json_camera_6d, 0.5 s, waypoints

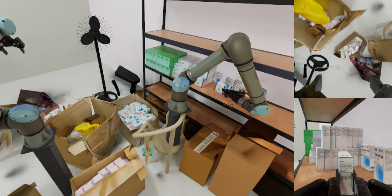R 664 -70 1295, -34 -52 78, 94 -19 28, 21. L -833 -286 958, -14 46 88, -95 20 -25, 87. Camera 1399, 0 -82 -57
{"right": {"position": [0.664, -0.070, 1.295], "rotation": [-0.005, -0.830, -0.557, 0.941, -0.192, 0.277], "gripper": 0.021}, "left": {"position": [-0.833, -0.286, 0.958], "rotation": [0.287, 0.866, -0.409, -0.948, 0.197, -0.250], "gripper": 0.087}}

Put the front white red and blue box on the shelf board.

{"right": {"position": [0.664, -0.069, 1.296], "rotation": [-0.004, -0.830, -0.558, 0.941, -0.191, 0.278], "gripper": 0.048}, "left": {"position": [-0.833, -0.286, 0.958], "rotation": [0.287, 0.866, -0.409, -0.948, 0.197, -0.250], "gripper": 0.087}}
